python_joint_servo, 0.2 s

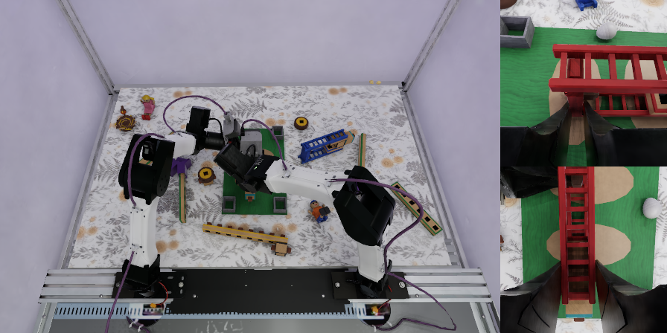R joints 56 110 81 -31 36 45, 314 24 89, 72 1 -69, 2 -100 1, 31. L joints -15 127 78 3 67 43, 424 40 36, 2 -96 -29, -100 -3 0, 11. Camera -169 11 944, 51 1 -86, 1 -100 -1
right.servo_j([0.984, 1.922, 1.416, -0.534, 0.636, 0.788])
right.gripper.move(0.031)
left.servo_j([-0.268, 2.216, 1.355, 0.060, 1.176, 0.747])
left.gripper.move(0.011)

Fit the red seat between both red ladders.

right.servo_j([0.976, 1.951, 1.402, -0.556, 0.604, 0.795])
right.gripper.move(0.000)
left.servo_j([-0.259, 2.183, 1.362, -0.012, 1.153, 0.775])
left.gripper.move(0.000)
